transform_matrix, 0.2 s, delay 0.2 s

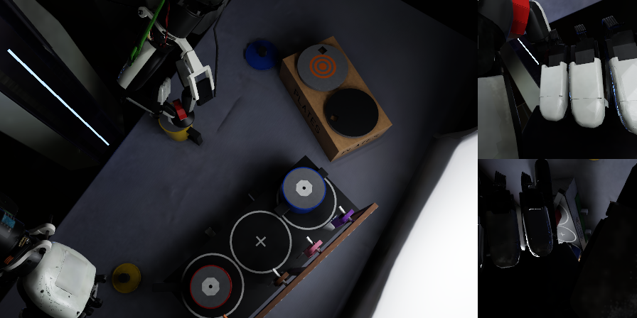R 320 -282 201, -33 -6 -94, -93 -15 34, 90, tips 39 129 71, 43 9 79, 22 74 7, 36 73 -8, 46 74 -26. L 282 96 160, 16 19 -97, -59 -77 -25, 14, tips 47 -89 64, 46 -47 67, 24 -71 8, 36 -69 -6, 50 -67 -21. Camera 542 -80 833, -16 23 -96, 82 58 0
right matrix: 0.163 -0.928 -0.335 0.320 -0.987 -0.153 -0.056 -0.282 0.001 0.340 -0.941 0.201; gripper: 0.090; thumb: 0.039 0.129 0.071; index: 0.043 0.009 0.079; middle: 0.022 0.074 0.007; ring: 0.036 0.073 -0.008; little: 0.046 0.074 -0.026
left matrix: 0.792 -0.590 0.156 0.282 -0.610 -0.768 0.193 0.096 0.006 -0.248 -0.969 0.160; gripper: 0.014; thumb: 0.047 -0.089 0.064; index: 0.046 -0.047 0.067; middle: 0.024 -0.071 0.008; ring: 0.036 -0.069 -0.006; little: 0.050 -0.067 -0.021

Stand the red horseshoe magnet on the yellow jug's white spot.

right matrix: 0.164 -0.928 -0.334 0.320 -0.986 -0.154 -0.057 -0.282 0.002 0.339 -0.941 0.201; gripper: 0.094; thumb: 0.040 0.129 0.072; index: 0.043 0.010 0.079
left matrix: 0.778 -0.609 0.157 0.262 -0.629 -0.753 0.195 0.096 0.000 -0.251 -0.968 0.149; gripper: 0.000
